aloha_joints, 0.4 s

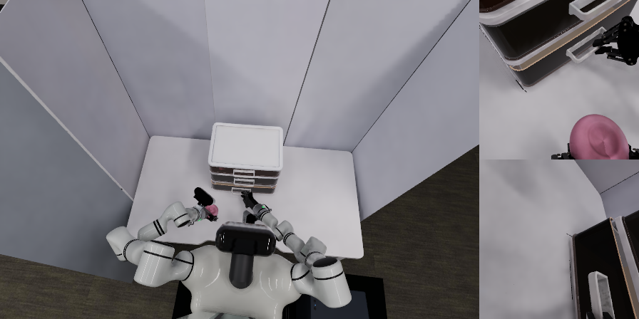R joints 28 129 -129 -29 20 -16 -61, 421 15 61, 66 53 -53, 62 1 79, 12. L joints -13 -91 129 113 -29 -66 -20, 285 165 138, 34 -22 -92, -55 -83 0, 55. Camera -93 18 1453, 46 2 -89, 10 -99 2
[-0.233, -1.596, 2.260, 1.968, -0.499, -1.154, -0.356, 0.88, 0.489, 2.248, -2.245, -0.498, 0.341, -0.279, -1.060, 0.19]

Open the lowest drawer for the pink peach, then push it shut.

[-0.247, -1.632, 2.257, 1.949, -0.470, -1.163, -0.385, 0.85, 0.330, 2.245, -2.240, -0.656, 0.304, -0.226, -1.154, 0.00]
